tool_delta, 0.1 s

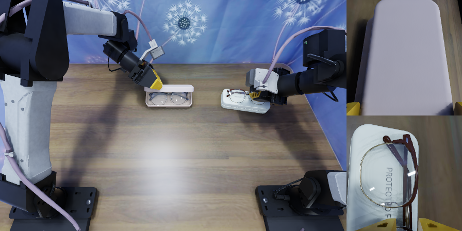R 257 423 323, -45 79 42, 11 -42 90, 14. L -46 429 354, 78 46 -41, 4 -71 -71, 63. Camera 498, 0 87 48, 100 0 0

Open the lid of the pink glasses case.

R500500500500500500499 L499498498495505496496
